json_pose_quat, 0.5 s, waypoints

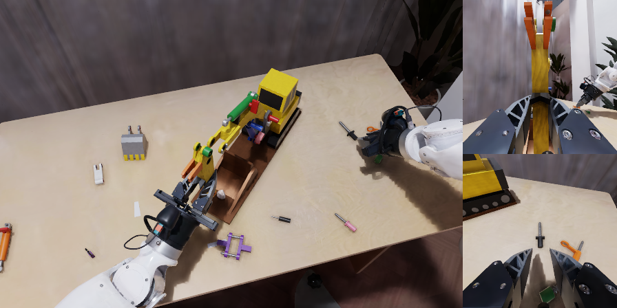R 529 -409 44, 66 17 -73, 26 -96 1, 31. L 449 24 167, 68 -68 26, -71 -71 1, 20. Camera 84 62 819, 52 -12 -84, -23 -97 0
{"right": {"position": [0.529, -0.409, 0.044], "rotation": [0.043, -0.922, -0.126, -0.365], "gripper": 0.031}, "left": {"position": [0.449, 0.024, 0.167], "rotation": [0.306, 0.563, -0.231, 0.732], "gripper": 0.020}}

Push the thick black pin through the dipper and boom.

{"right": {"position": [0.558, -0.401, 0.011], "rotation": [0.050, -0.922, -0.129, -0.361], "gripper": 0.030}, "left": {"position": [0.450, 0.022, 0.168], "rotation": [0.307, 0.561, -0.231, 0.733], "gripper": 0.000}}
